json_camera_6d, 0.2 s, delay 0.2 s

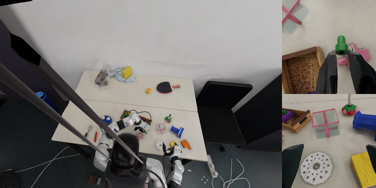R 202 355 908, -14 -55 82, 98 6 21, 83. L 23 283 979, 41 74 54, -60 66 -45, 16. Camera 1012, 3 -62 -79
{"right": {"position": [0.202, 0.355, 0.908], "rotation": [0.164, -0.833, -0.528, 0.976, 0.059, 0.209], "gripper": 0.083}, "left": {"position": [0.023, 0.283, 0.979], "rotation": [0.689, 0.138, -0.711, -0.601, 0.658, -0.454], "gripper": 0.016}}

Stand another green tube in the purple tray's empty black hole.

{"right": {"position": [0.202, 0.355, 0.908], "rotation": [0.163, -0.833, -0.528, 0.976, 0.059, 0.209], "gripper": 0.083}, "left": {"position": [-0.025, 0.219, 1.003], "rotation": [0.691, 0.647, -0.322, -0.720, 0.578, -0.384], "gripper": 0.009}}
